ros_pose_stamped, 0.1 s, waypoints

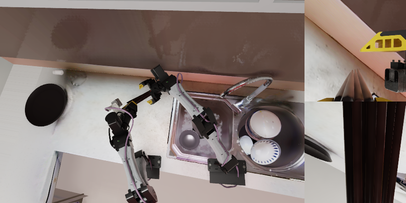R 363 220 363, -15 77 -63, -78 -48 -40, 79. L 286 279 427, 90 -12 -41, 19 -75 63, 26. Camera 2 -2 1373, 30 17 -94, 6 -99 -16
right_pose: {position: {x: 0.3626, y: 0.2204, z: 0.3628}, orientation: {x: -0.824, y: 0.365, z: 0.248, w: 0.354}}
right_gripper: {position: 0.0792}
left_pose: {position: {x: 0.2864, y: 0.2787, z: 0.4272}, orientation: {x: 0.798, y: 0.262, z: 0.488, w: 0.237}}
left_gripper: {position: 0.0259}

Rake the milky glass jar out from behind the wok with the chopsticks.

right_pose: {position: {x: 0.3629, y: 0.2196, z: 0.3557}, orientation: {x: -0.826, y: 0.369, z: 0.245, w: 0.348}}
right_gripper: {position: 0.0806}
left_pose: {position: {x: 0.2867, y: 0.2849, z: 0.4246}, orientation: {x: 0.793, y: 0.255, z: 0.497, w: 0.242}}
left_gripper: {position: 0.0000}
